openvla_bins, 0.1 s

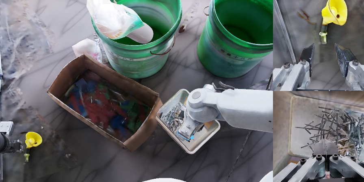R 190 136 1152, -1 31 95, -81 -55 18, 1. L -421 211 1073, 0 31 95, 100 -3 1, 33. Camera 1188, 0 -32 -95

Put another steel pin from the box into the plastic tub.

128 129 130 128 128 128 0 128 128 128 128 128 128 79
